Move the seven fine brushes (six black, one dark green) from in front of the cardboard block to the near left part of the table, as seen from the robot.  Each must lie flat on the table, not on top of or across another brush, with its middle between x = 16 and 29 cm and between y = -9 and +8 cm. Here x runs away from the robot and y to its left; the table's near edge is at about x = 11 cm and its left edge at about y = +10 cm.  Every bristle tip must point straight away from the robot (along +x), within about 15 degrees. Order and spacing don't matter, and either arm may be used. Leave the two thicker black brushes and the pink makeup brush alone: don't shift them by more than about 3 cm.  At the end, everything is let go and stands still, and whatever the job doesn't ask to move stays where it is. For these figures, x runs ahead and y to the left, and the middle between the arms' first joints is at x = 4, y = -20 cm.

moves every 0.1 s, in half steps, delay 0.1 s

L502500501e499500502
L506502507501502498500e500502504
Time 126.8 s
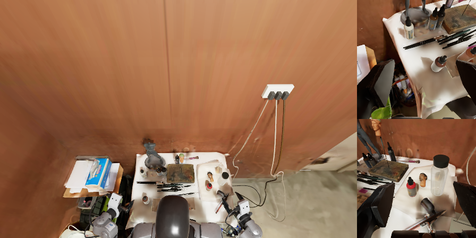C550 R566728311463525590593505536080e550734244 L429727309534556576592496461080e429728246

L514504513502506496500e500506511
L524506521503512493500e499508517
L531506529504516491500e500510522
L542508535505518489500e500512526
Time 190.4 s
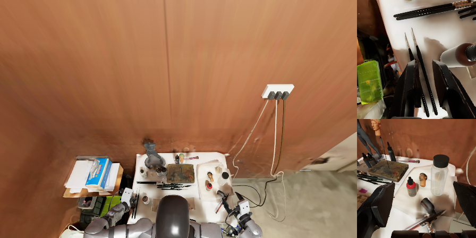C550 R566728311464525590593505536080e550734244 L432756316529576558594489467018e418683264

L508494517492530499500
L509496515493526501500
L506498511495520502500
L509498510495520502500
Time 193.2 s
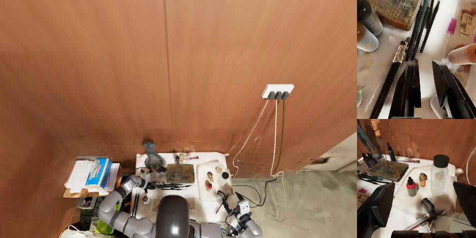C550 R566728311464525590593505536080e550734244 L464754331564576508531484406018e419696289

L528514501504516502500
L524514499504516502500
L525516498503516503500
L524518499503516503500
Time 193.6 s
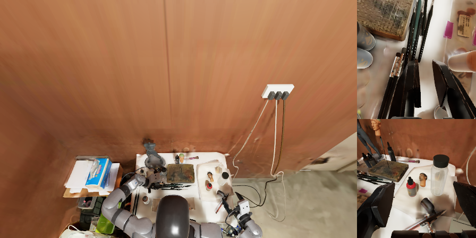C550 R566728311464525590593505536080e550734244 L470756331565576503521486403018e421698292

L525518498503516503500
L522518499503514503500
L512512498501510503500
L509512499501508503500
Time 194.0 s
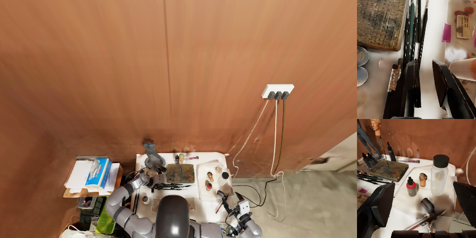C550 R566728311464525590593505536080e550734244 L475758331565576499512488402018e423701296

L512514498502508501500
L517516496502510501500
L514516497504510502500
L506516496501506503500
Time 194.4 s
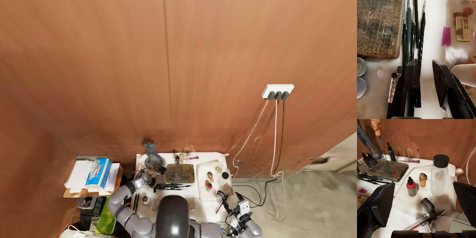C550 R566728311464525590593505536080e550734244 L478759331565576496507489401018e425702298

L506516496501506503500
L504518495
L507518494499504502500
L504518495499504502500
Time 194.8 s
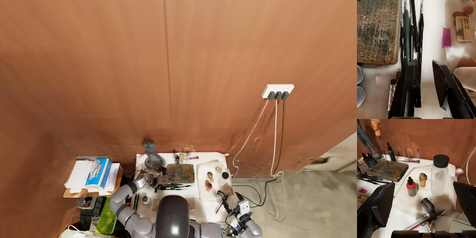C550 R566728311464525590593505536080e550734244 L480760330565576494503490401018e426703299

L504516495
L502514494499504502500
L501514494
L501516494
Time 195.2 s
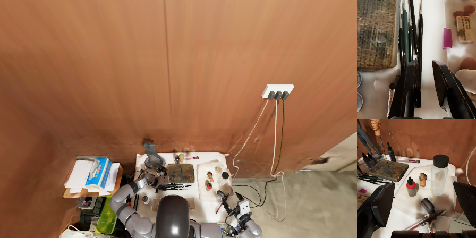C550 R566728311464525590593505536080e550734244 L481762330565576493501490400018e427704300

L498516495
L500516496499502502500
L500516496
L501516494
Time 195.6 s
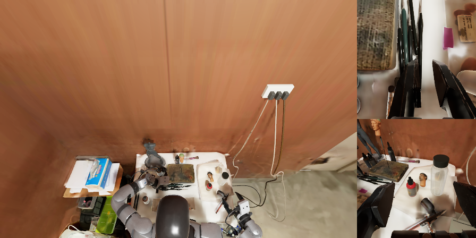C550 R566728311464525590593505536080e550734244 L482763330565576493500490400018e427705300

L499516493
L499514493499502502500
L498514495
L497516497
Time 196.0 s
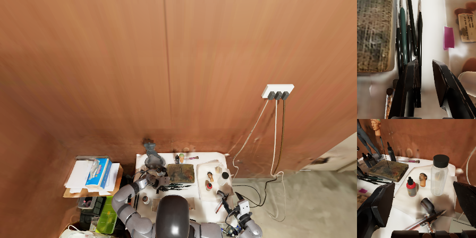C550 R566728311464525590593505536080e550734244 L482764330565576493500491400018e428706300

L495516496
L496516494
L496512494
L498510495
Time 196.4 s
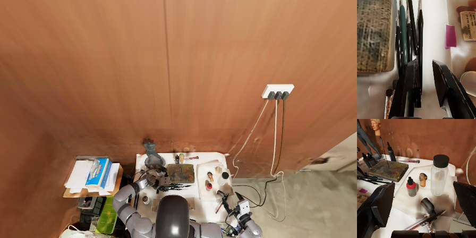C550 R566728311464525590593505536080e550734244 L482766330565576493500491400018e428707300

L498508495
L498508495
L495508496
L496508494
L496508494
L496508494
L496508494
L496508494
L496508494
L496508494
L496508494
L496508494
L496508494
L498506495
L499504497
hold
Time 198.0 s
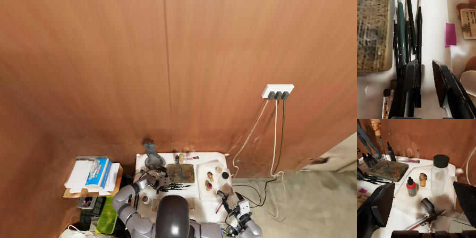C550 R566728311464525590593505536080e550734244 L482767329564576492499490400018e428707300

hold
L498504499
L498508499
L498510499
L500508500
L500508500
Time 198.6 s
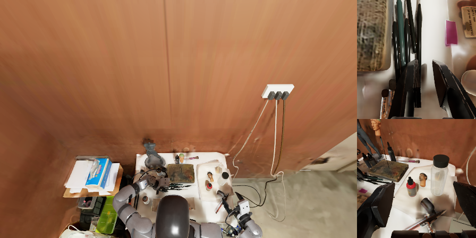C550 R566728311464525590593505536080e550734244 L482768329564576492499490401018e428708300

L500508500
L500506500
L499506502
L500506500
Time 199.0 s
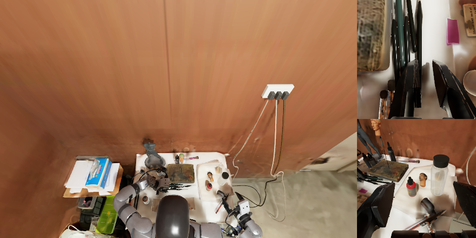C550 R566728311464525590593505536080e550734244 L482769329564576492499490400018e429708300

L499508497
L500508496
L500508496
L500508496
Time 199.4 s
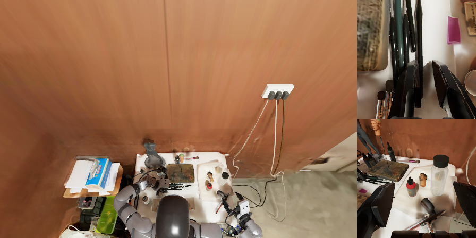C550 R566728311464525590593505536080e550734244 L482770329564576492499490400018e429709300

L499508497
L497508497
L497508497
L498508495
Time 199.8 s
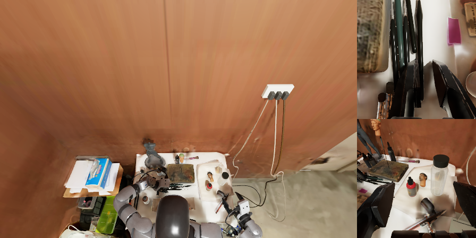C550 R566728311464525590593505536080e550734244 L482770329565575493499491400018e429709300

L498508495
L495508496
L495508496
L495508496
L496508494
L498508495
L497508497
L495508496
L495508496498500504482
L498508495498500504482
L496508494497500503493
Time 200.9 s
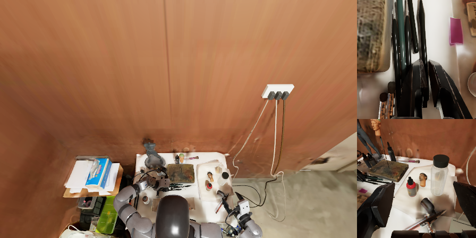C550 R566728311464525590593505536080e550734244 L482770329565576494499492400006e429709300

L496506494
L496506494
L496506494
L496496494
L496486494
L496472494
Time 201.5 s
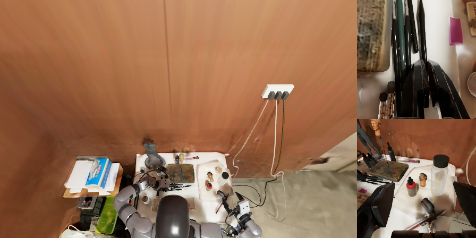C550 R566728311464525590593505536080e550734244 L482770329564576493499491400005e429709300

L500460500
L504468502
L506480502
L507488505
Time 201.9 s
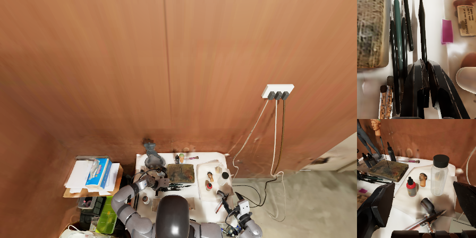C550 R566728311464525590593505536080e550734244 L481766328563577492499490401005e427706300

L506490507
L504490506
L506490507
L506490507
L505490509
L506490507
L506490507
L506490507
L506490507
L505490509
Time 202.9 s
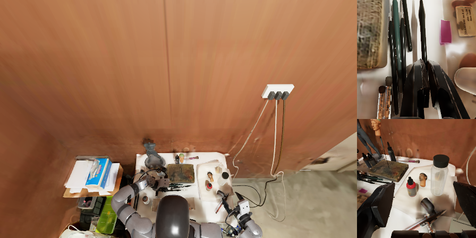C550 R566728311464525590593505536080e550734244 L481766327563577491499489401005e427706300

L504492506
L500494504
L500496504
L501496503
L503496503
L501496503
L501496503
L501496503
L500496504
L500496504
L501496503
L501496503
L485478504500490500496
L470458505500482500496
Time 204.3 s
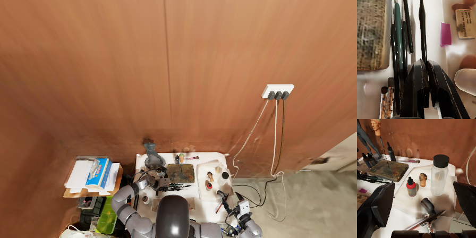C550 R566728311464525590593505536080e550734244 L481765328564577492500490401005e427705299

L448448504497470501496
L441450501496466498496
L451464499496472498496
L466474498498478499496
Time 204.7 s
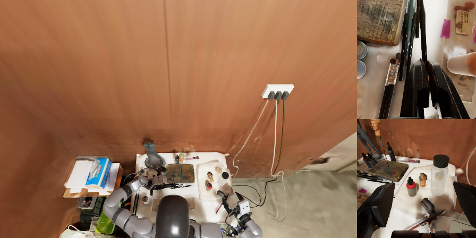C550 R566728311464525590593505536080e550734244 L471757329563577503517489402005e421699293

L477482499498484499496
L472484499498484499496
L471484501498484499496
L476486501498486499496
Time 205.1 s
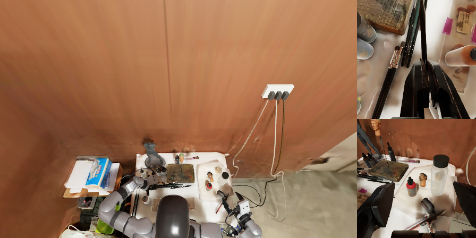C550 R566728311464525590593505536080e550734244 L466753329563577509528488405005e419695288

L475488498500486500496
L472488499501484498496
L468488497500482500496
L471490496498482499496
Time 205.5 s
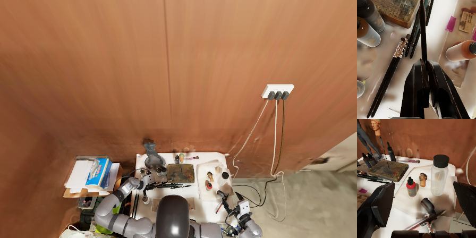C550 R566728311464525590593505536080e550734244 L461751329562577514536488407005e417693284

L470492494498482499496
L477496497498488499496
L476496494498486499496
L475496493500484500496
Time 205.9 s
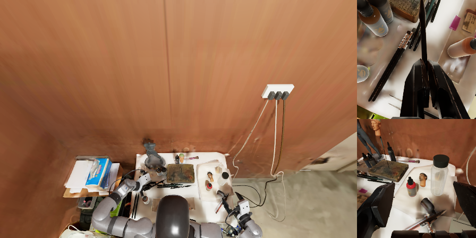C550 R566728311464525590593505536080e550734244 L456749329560577520545488411005e417691279

L465496490500480500496
L468498489498480499496
L472500488498482499496
L471502486497482501496
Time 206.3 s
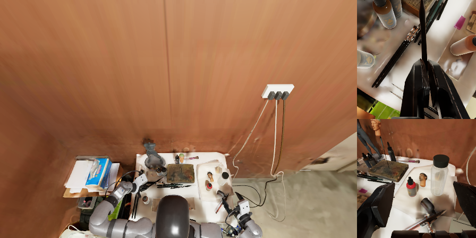C550 R566728311464525590593505536080e550734244 L451747328558577527554489416005e416689275

L470504483497480501496
L467506480497476501496
L467506480498476499496
L469508476498476499496
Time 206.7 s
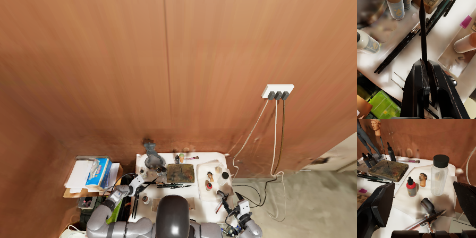C550 R566728311464525590593505536080e550734244 L446746326554577534563490423005e416686271

L472512475497476501496
L472514473497474501496
L476514475497476501496
L477516473497476501496
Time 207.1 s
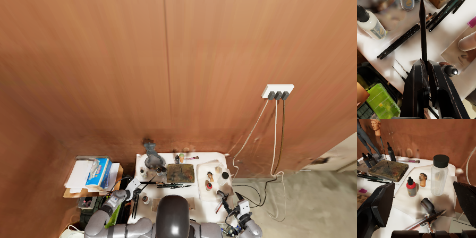C550 R566728311464525590593505536080e550734244 L442747323548577542573491433005e417684266

L478518469497476501496
L477520466497474501496
L480518470497476501496
L483520469497476501496
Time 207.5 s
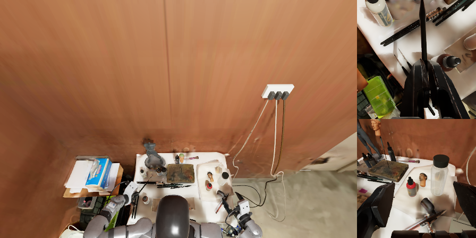C550 R566728311464525590593505536080e550734244 L438748319541577549582493443005e418682262

L484522467497476503496
L483526462497474503496
L486524466495476502496
L487526464495476502496
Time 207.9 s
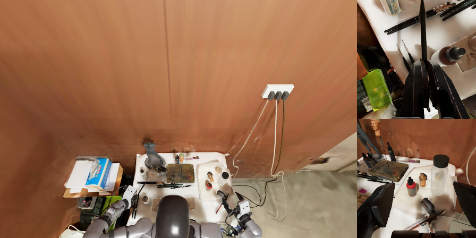C550 R566728311464525590593505536080e550734244 L436750316533577555589495454005e419680260

L490526463495476502496
L489530459495474502496
L492526462497476501496
L496526464497476501496
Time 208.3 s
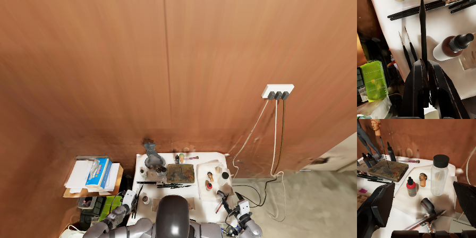C550 R566728311464525590593505536080e550734244 L435754311524577559594496467005e420679259

L502530460495478502496
L505532457493480501496
L505530457493482501496
L507530457493482501496
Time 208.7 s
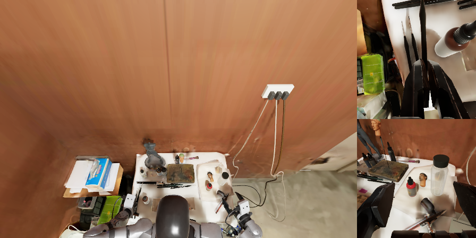C550 R566728311464525590593505536080e550734244 L435757308515577562598497479005e419681261

L509530458493484501496
L509530458493484501496
L504524465493488501496e492518525
L505522467494490499496
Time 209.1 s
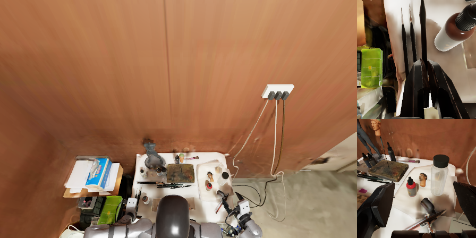C550 R566728311464525590593505536080e550734244 L436761304509577563599498488005e417684264

L505520474496492500496
L508518482
L501520472495494502496
L499522471493496501496
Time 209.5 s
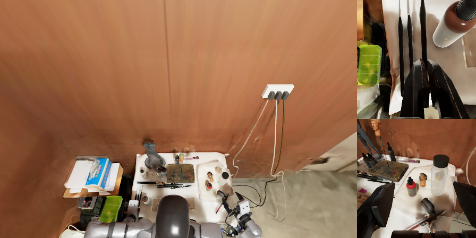C550 R566728311464525590593505536080e550734244 L438763303507577564600498492005e416688268

L498522473493496501496
L498522473493498501496
L498522473493498501496
L498518473491498501496
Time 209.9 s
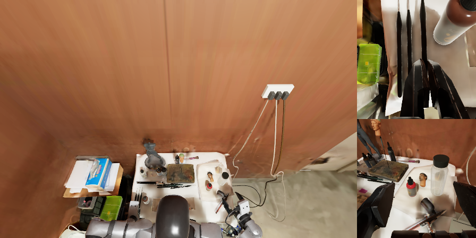C550 R566728311464525590593505536080e550734244 L438765303505576564600498494005e415692270

L498518473491498501496
L496518474491498501496
L496518474491498501496
L496518474490498502496
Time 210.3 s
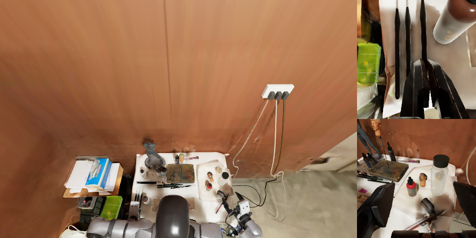C550 R566728311464525590593505536080e550734244 L438767303505576565600498494005e415694272

L497518472490500502496
L497520472491500501496
L495518472491500501496
L496518474491498501496
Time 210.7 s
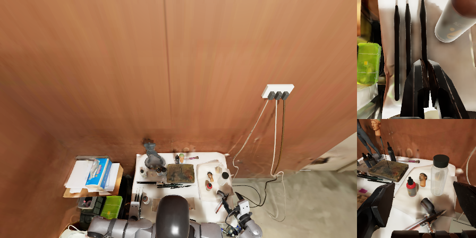C550 R566728311464525590593505536080e550734244 L438768303505576564600498494005e415695273

L496516474491498501496
L497518472491498501496
L495518472491500501496
L497516472491500501496
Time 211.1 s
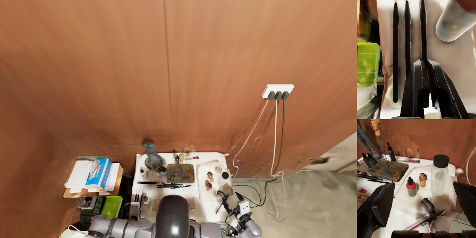C550 R566728311464525590593505536080e550734244 L438770303505576565600498495005e415697274

L496516474490500502496
L495518472490500502496
L495516470490500502514
L497516471490502502506
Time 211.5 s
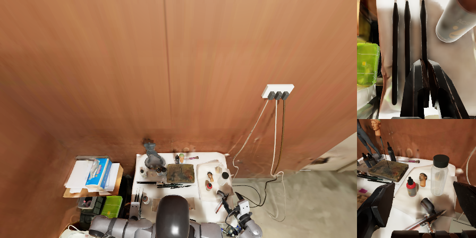C550 R566728311464525590593505536080e550734244 L438770303505575566600497495006e415698274

L498516469488502503500
L501516468488504502500
L499516467487502501500
L500516470488502502500
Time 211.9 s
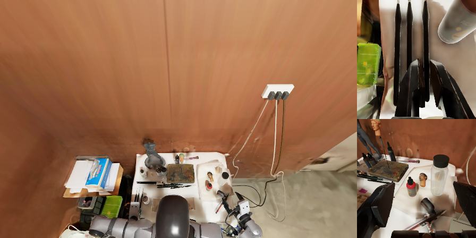C550 R566728311464525590593505536080e550734244 L438770303504575566600498496011e415698274

L499516467488502503500
L501516468488504502500e498500490
L499516467487504501500
L499514471488504502500
L499514471488502503500
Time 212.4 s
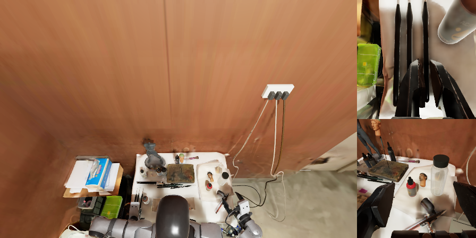C550 R566728311464525590593505536080e550734244 L438770303505575566600498496011e415698273

L500514470488502502500
L501514468488502502500
L501516468487502501500
L499516467487502501500
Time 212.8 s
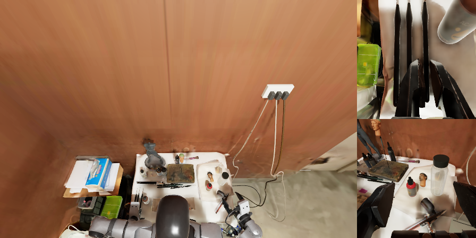C550 R566728311464525590593505536080e550734244 L438770303504575566600498496011e415697273

L499500467487502501500
L499482467488502502500
L501476468488500502500
L507476475492502499500
L499468482491512496508
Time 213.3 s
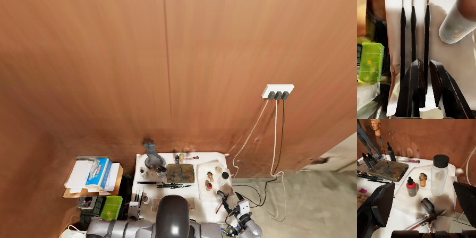C550 R566728311464525590593505536080e550734244 L437766302503576565600500496011e415692270

L486454492492522494508
L477448512490532493505
L483452525488540488500
L492468525489534491500
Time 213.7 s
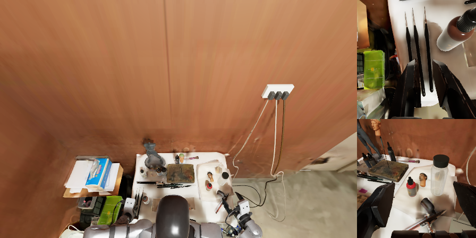C550 R566728311464525590593505536080e550734244 L434757305514576563598498481017e419680263

L495478526493524495500
L503482534500518496500
L495492517498510499500
L491502501
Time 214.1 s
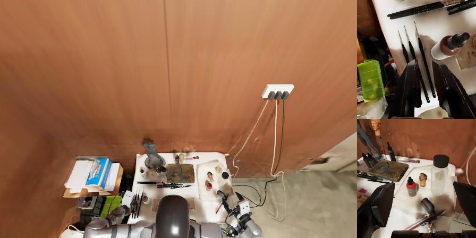C550 R566728311464525590593505536080e550734244 L435752311527576558594492466017e421676265

L489506489495498502500
L490508487495498502500
L490508487495498502500
L488508486495496502500
L488508486495496502500
L488508486495496502500
L488508486495496502500
L488508486495498502500
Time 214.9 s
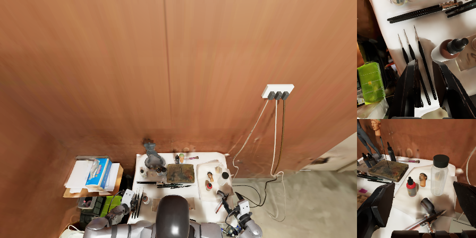C550 R566728311464525590593505536080e550734244 L435752312528576558593492465017e421676265

L491506490
L491506490
L493506491
L493506491
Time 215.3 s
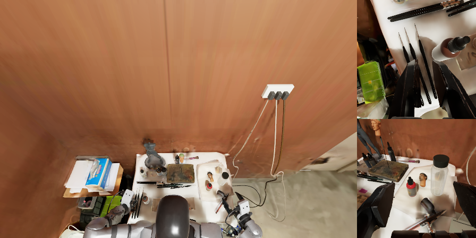C550 R566728311464525590593505536080e550734244 L434752312528577558593492465017e421676265

L493506491
L493506491
L493506491
L493506491
L497504492
L498502495
L499502497
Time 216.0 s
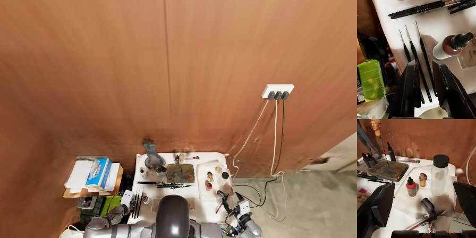C550 R566728311464525590593505536080e550734244 L434752311528577557594492466017e421676265

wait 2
L502498510497502501500
L505496519499506502500
L508494532500510500500
L508492536502512501500
L508492532502510501500
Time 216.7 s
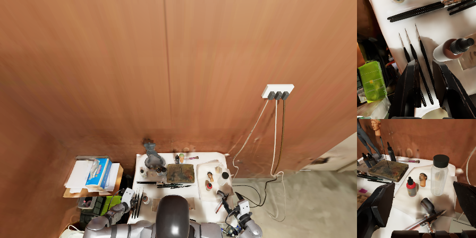C550 R566728311464525590593505536080e550734244 L434752314529578555592492462017e420676265

L508492532502510501500
L512490533503512499500
L514490539503514499500
L514488539502514501500
